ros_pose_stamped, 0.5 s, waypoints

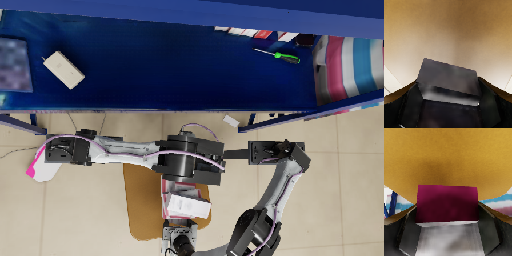R -251 3 -180, 26 6 -96, 1 100 7, 71. L -66 -1 -176, 4 8 -100, 0 -100 -8, 72. Camera -28 197 849, 12 -23 -96, 1 -97 24
right_pose: {position: {x: -0.2513, y: 0.0031, z: -0.1800}, orientation: {x: 0.008, y: 0.991, z: 0.034, w: 0.131}}
right_gripper: {position: 0.0714}
left_pose: {position: {x: -0.0659, y: -0.0005, z: -0.1761}, orientation: {x: -0.999, y: -0.001, z: -0.019, w: 0.042}}
left_gripper: {position: 0.0717}

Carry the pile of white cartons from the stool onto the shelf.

right_pose: {position: {x: -0.2362, y: 0.0200, z: -0.0577}, orientation: {x: 0.028, y: 0.989, z: 0.034, w: 0.138}}
right_gripper: {position: 0.0314}
left_pose: {position: {x: -0.0539, y: 0.0143, z: -0.0623}, orientation: {x: -0.999, y: 0.030, z: -0.010, w: 0.045}}
left_gripper: {position: 0.0319}
